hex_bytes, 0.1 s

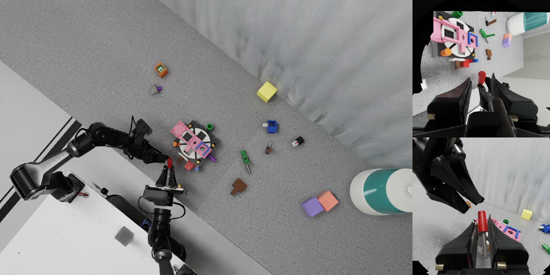R -116 1354 114, 11 1 99, 98 -17 -11, 15. L -147 1326 154, 77 60 -21, 44 -74 -50, 34. Camera 1503, 1 99 16, 100 -1 0

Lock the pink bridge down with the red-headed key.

800800800800800800FFF7FD80684B80C8017F5A6C
